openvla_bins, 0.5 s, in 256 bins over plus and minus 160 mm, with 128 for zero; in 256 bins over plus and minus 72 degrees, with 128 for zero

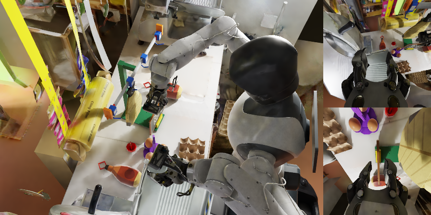R -29 8 1402, -13 73 67, -91 -35 20, 35. L -21 196 979, -76 6 65, 37 -78 51, 51. Camera 1335, 1 -55 -84

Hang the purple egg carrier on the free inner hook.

145 146 111 104 122 151 77 128 128 128 128 128 128 109
